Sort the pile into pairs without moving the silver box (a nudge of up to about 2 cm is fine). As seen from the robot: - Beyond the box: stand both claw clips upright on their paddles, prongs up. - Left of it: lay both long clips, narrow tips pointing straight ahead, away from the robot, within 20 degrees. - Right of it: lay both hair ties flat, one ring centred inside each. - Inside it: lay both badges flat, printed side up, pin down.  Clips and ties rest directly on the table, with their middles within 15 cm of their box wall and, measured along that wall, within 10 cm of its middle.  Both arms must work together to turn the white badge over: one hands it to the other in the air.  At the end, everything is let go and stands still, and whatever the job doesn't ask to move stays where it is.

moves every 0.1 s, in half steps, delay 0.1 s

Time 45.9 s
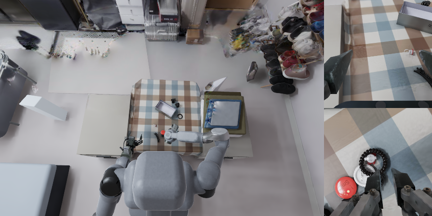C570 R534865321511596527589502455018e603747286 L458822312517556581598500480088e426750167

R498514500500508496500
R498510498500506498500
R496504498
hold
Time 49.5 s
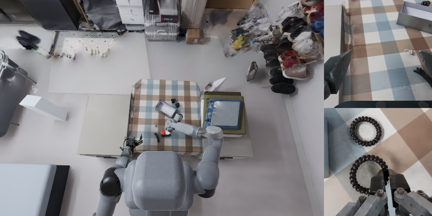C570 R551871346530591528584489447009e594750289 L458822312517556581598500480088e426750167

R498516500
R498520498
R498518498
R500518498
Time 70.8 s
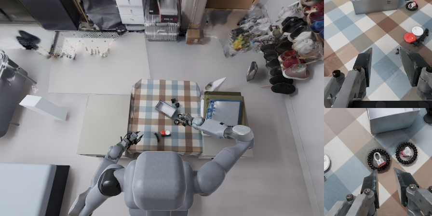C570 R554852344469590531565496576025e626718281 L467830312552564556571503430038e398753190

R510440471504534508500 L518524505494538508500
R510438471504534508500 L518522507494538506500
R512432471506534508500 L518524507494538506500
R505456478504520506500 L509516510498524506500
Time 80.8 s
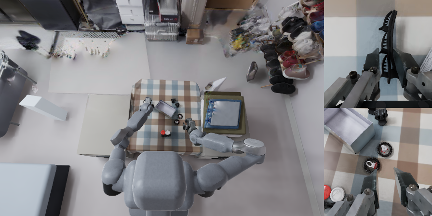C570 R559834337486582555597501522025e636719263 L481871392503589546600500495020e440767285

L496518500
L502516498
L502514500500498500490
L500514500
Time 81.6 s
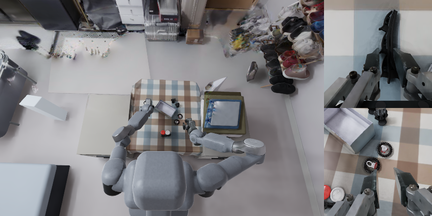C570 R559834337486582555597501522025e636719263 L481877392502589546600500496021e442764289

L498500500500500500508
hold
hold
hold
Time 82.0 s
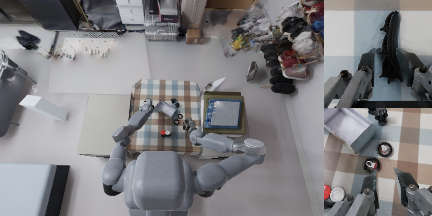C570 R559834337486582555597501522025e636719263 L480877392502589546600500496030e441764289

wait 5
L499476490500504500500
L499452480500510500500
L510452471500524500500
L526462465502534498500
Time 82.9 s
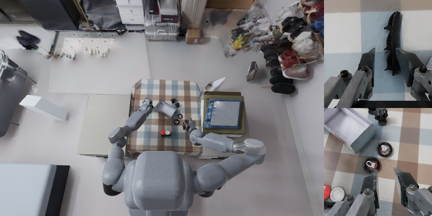C570 R559834337486582555597501522025e636719263 L479871390503589546600501491030e434764287

L533476448500534498500e431480492
L532488432500530500500e437480491
L535486438502526502500
L537488438500528500500
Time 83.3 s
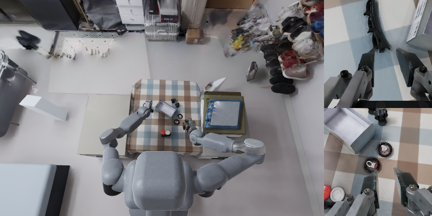C570 R559834337486582555597501522025e636719263 L483867380513589544595501470030e421761284

L536492430500530500500
L527498440500524500500
L531498438498526498500e468474508
L533496434498530500500e467466514
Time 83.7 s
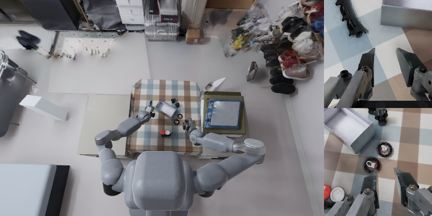C570 R559834337486582555597501522025e636719263 L489865368522589541588500453030e414759282

L519494451502524502500
L527494450502524500500
L529494440500530500500
L523496449500524500500e485474515
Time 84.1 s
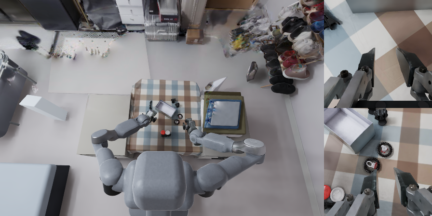C570 R559834337486582555597501522025e636719263 L494865357529589536578501437030e409754283

L525496449500524500500e487472519
L527496442500530500500
L521496451500524500500
L521498451500524500500
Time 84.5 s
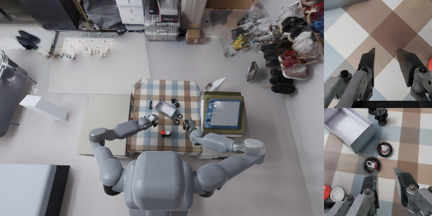C570 R559834337486582555597501522025e636719263 L499864345535589530565500424030e406750285

L529498442502530500500
L524500453500524500500e501480518
L523500451500524500500e503478522
L525498447502530500500
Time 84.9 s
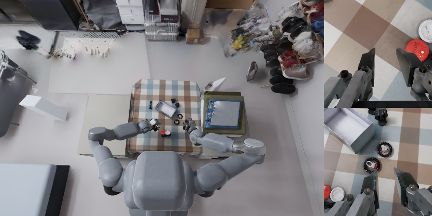C570 R559834337486582555597501522025e636719263 L503865335540589524551500414030e405747287

L527500448500524500500
L525502449500520500500
L529502448500522500500
L529502444500520500500
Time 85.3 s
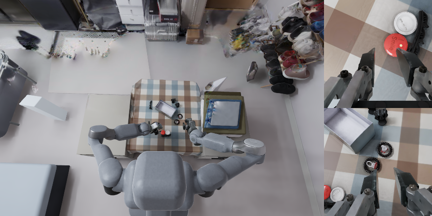C570 R559834337486582555597501522025e636719263 L507865325543589517536500407030e406745289

L524500461500514500500
L518504469500516500500
L517506477502520500500e517488523
L513508483502518500500e519486525
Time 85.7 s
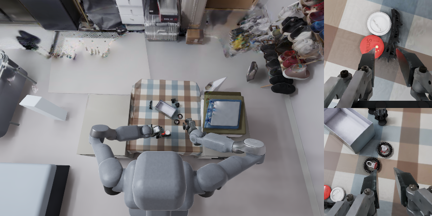C570 R559834337486582555597501522025e636719263 L512866317545589511524500403030e408745291

L507508490500514500500
L506506492500512500500
L504510498502510500500
L506512502502510500500
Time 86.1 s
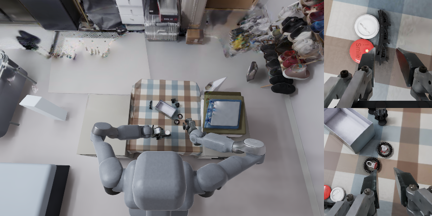C570 R559834337486582555597501522025e636719263 L514867313546589507514500401030e411743294

L504516502500510502500
L504514506502508502500
L502508508
L500502504
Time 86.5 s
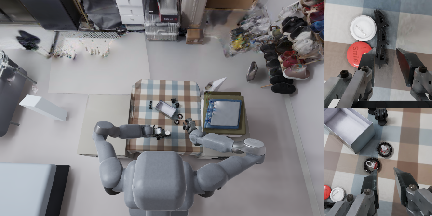C570 R559834337486582555597501522025e636719263 L514870313546589504508500400030e413744296

hold
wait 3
L510514503
L518528505
L518534503
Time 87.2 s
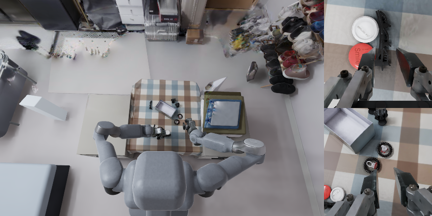C570 R559834337486582555597501522025e636719263 L516871314546589505508501400030e415744296

L514534501
L508526502
L504518498
L500508498498500500479
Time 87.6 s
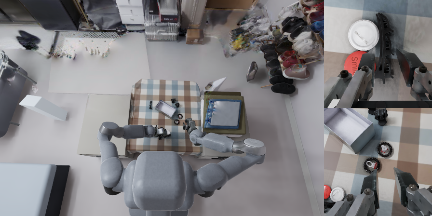C570 R559834337486582555597501522025e636719263 L519876315546589505508501400030e419748296

L500504498498500500479
L500502500500500500485
L500502500500500500490
L500480500500500500490
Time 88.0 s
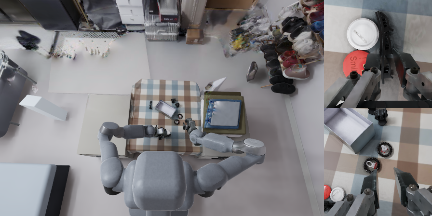C570 R559834337486582555597501522025e636719263 L519877315546589504508500400020e419748296

L500460500500500500490
L502442502
L504438502
L506458502
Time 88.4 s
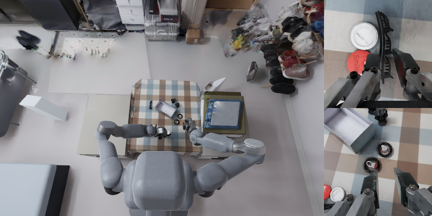C570 R559834337486582555597501522025e636719263 L518869314545589504508500400020e417745297

L506482502
L502498500e496506492
Le494506492
hold
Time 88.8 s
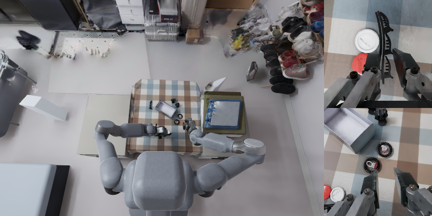C570 R559834337486582555597501522025e636719263 L519865315546589504507501400020e415743297

hold
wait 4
L489496519500490500490
L478494537500480500490
L467490554500472500490
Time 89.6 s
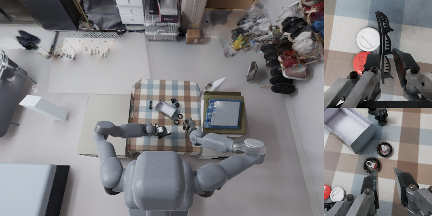C570 R559834337486582555597501522025e636719263 L517865317546589506512500401020e413743296

L465488560500470498490
L472490548500478500490
L472492548500476500490
L469490556500472500490
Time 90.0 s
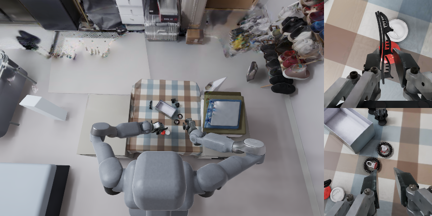C570 R559834337486582555597501522025e636719263 L511863327544589514530500405020e409743293

L467494552502476500490
L469492554502476500490
L465492558500470500490e492492500
L467492554500474500490e496488506
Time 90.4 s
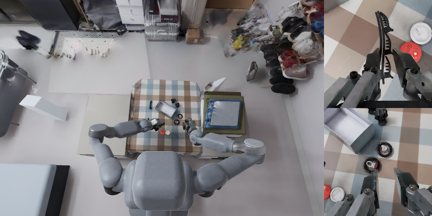C570 R559834337486582555597501522025e636719263 L505862336541589522547500412020e406744291

L467490558502476500490
L461492562502472502490
L467494556502476502490
L469496552500476500490
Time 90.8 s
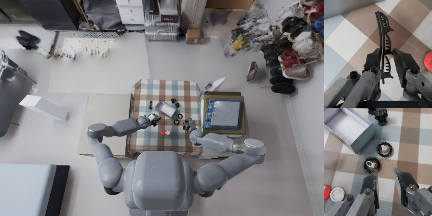C570 R559834337486582555597501522025e636719263 L499860348536589529563501422020e405743291

L463496558500472500490
L465494556500476500490
L465494556500476500490e507492512
L463496562500474500490e509490514
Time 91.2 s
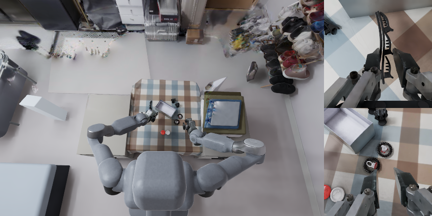C570 R559834337486582555597501522025e636719263 L492859357531589534575500434020e405743290

L462492570502476502490
L462492570502474502490
L460492572502474500490
L464494568502474500490
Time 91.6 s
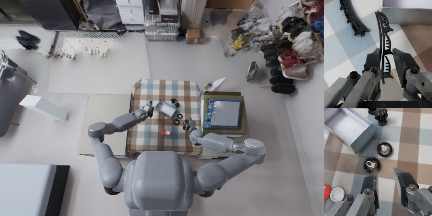C570 R559834337486582555597501522025e636719263 L485858369523589539586500449020e407743292

L459498566502476502490
L463500566500476500490
L458500568500476500490e527496521
L470498546502484502490e517490519
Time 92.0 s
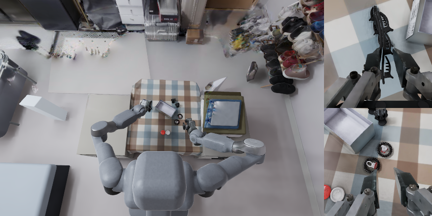C570 R559834337486582555597501522025e636719263 L478858382517589543593500464020e411744294

L470510546502480502490
L471528550500472500490
L474524541500478500490
L481536519500480502490
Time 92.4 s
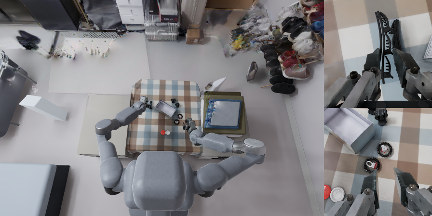C570 R559834337486582555597501522025e636719263 L473861391510589545598500478020e418746297

L490546509500478502490
L502552498500480500490
L496540502500484500490
L490524503500490500490
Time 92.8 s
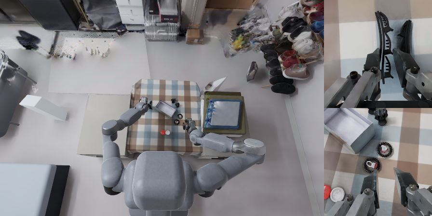C570 R559834337486582555597501522025e636719263 L472869392504589546600500491020e425750297

L494518504
L498518502
L500520500500498502490
L500518500
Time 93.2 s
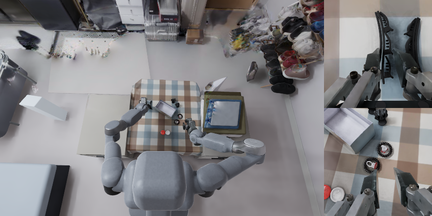C570 R559834337486582555597501522025e636719263 L471873393502589546600500495020e429753297

L500516500
L498516500
L498518500500498500490
L500512500
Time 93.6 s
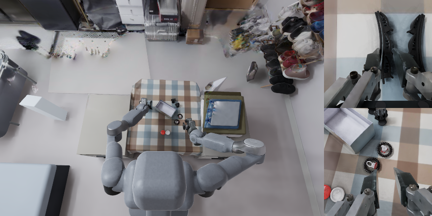C570 R559834337486582555597501522025e636719263 L471876393502589546600500495020e432754296

L500506500500498500514
L498502500500500500511
L498502500500500500509
hold
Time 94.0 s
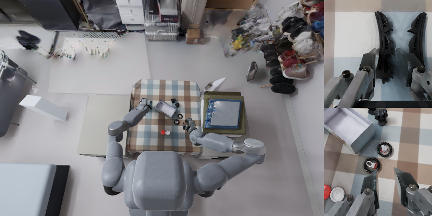C570 R559834337486582555597501522025e636719263 L471877393502589546600500496028e433754296

hold
hold
hold
hold
hold
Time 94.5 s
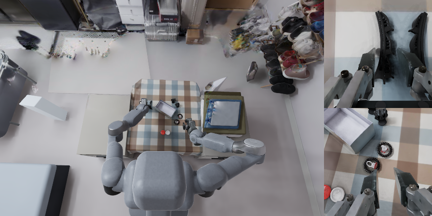C570 R559834337486582555597501522025e636719263 L470877393502589546600500496029e432754296

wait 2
L501472490500504500500
L501446478500508500500
L518446463500516500527
L545460448500522498527
L551476441500522498520
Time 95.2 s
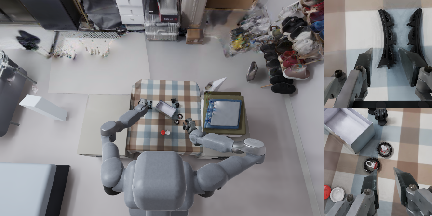C570 R559834337486582555597501522025e636719263 L470870387503589546599501490043e422751295

L541486440500518498506
L539494434500516498500
L542496428498516500500
L530498452498510500500
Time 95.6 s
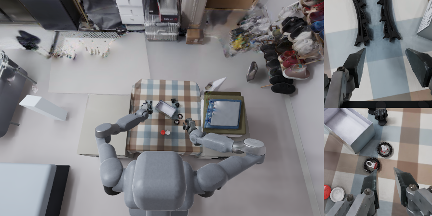C570 R559834337486582555597501522025e636719263 L478867375509589545597501478056e415750292

L530496454500512498500e485508483
L529496446500514500500e479508479
L538498428498516500500
L532496456500512498500
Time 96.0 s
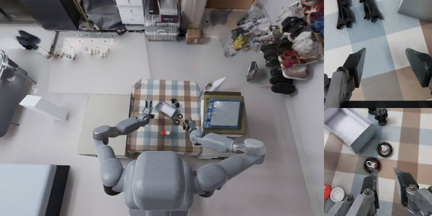C570 R559834337486582555597501522025e636719263 L483867365513589544595501469056e411751289

L526498455500512498500
L527496444500514500500
L538498428498518500500
L528498452498512500500
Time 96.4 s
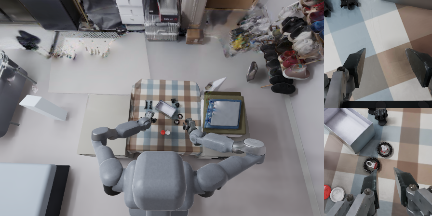C570 R559834337486582555597501522025e636719263 L489866355518589542592501460056e409751287

L524498455500512500500
L527496446500514500500
L538498428498518500500
L526498453498512500500
